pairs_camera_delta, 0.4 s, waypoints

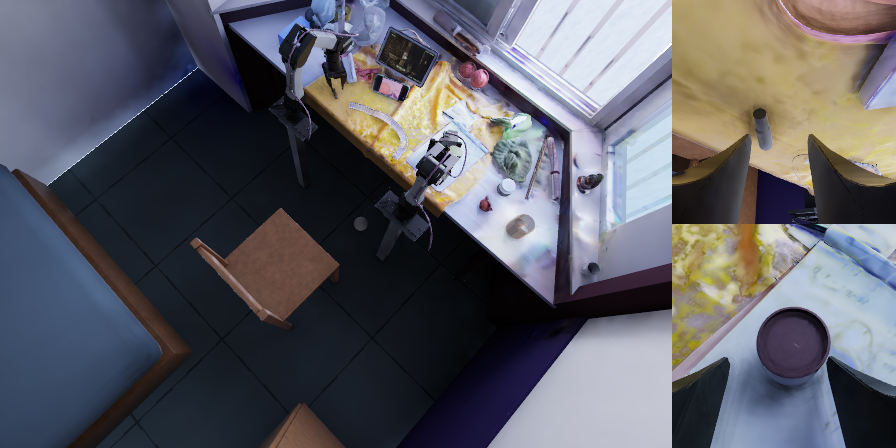R 454 -337 1793, 13 -78 62, 99 14 -2, 80. L 4 -627 1884, 6 39 92, 97 -24 4, 45. Camera 1650, 0 -29 -96

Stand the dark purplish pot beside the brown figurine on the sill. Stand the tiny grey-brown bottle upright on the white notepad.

R: position x=+12 y=-11 z=+3 rotation rx=+0.5 ry=+0.9 rz=+2.2 grip=-17 | L: position x=-10 y=+17 z=+11 rotation rx=-2.8 ry=-2.2 rz=+0.7 grip=-23
